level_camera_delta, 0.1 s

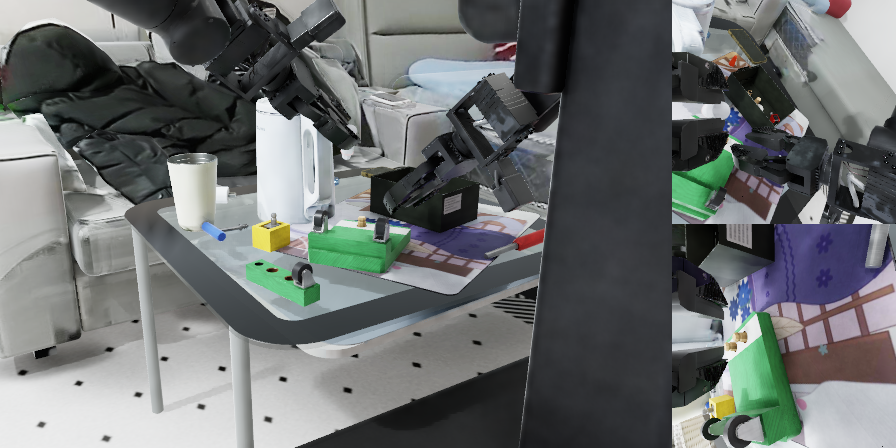R 110 315 1001, -50 72 47, -70 -3 -71, 31. L 18 187 972, 61 58 54, 26 49 -83, 15. Camera 387, 0 33 94, 100 0 0

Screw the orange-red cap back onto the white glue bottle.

R497473527491507500511 L481519490499499501485
